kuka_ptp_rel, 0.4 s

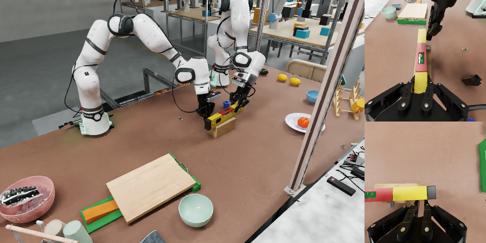R joints 82 30 -33 -114 11 149 44, 441 -39 110, 25 1 -97, 3 -100 0, 18. L joints -26 17 -8 -130 -66 153 114, 461 155 117, 2 -57 -82, -100 -2 -1, 34. Camera 1270 -850 857, -67 51 -55, 61 79 -1

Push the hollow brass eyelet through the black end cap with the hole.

R: PTP_REL {A1 0.06, A2 0.04, A3 0.00, A4 -0.02, A5 0.06, A6 0.09, A7 0.02}
R: GRIP(0.0)
L: PTP_REL {A1 0.03, A2 -0.06, A3 -0.03, A4 -0.02, A5 0.06, A6 -0.01, A7 -0.03}
L: GRIP(0.2)
